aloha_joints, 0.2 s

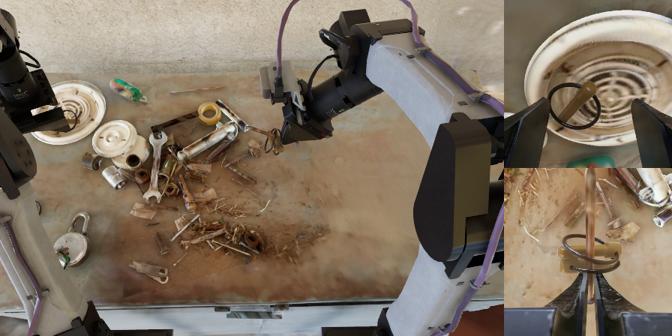R joints 9 110 87 -65 -49 -86, 347 -71 115, -9 75 -66, 99 11 -1, 5. L joints 21 141 126 -75 -9 -100, 453 395 33, -6 14 -99, 86 51 1, 71. Camera 6 -6 692, 44 -1 -90, -1 -100 0
[0.368, 2.465, 2.202, -1.318, -0.149, -1.741, 0.82, 0.152, 1.923, 1.524, -1.128, -0.852, -1.502, 0.06]

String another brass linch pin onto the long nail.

[0.365, 2.464, 2.183, -1.328, -0.140, -1.745, 0.82, 0.152, 1.923, 1.524, -1.128, -0.852, -1.502, 0.00]
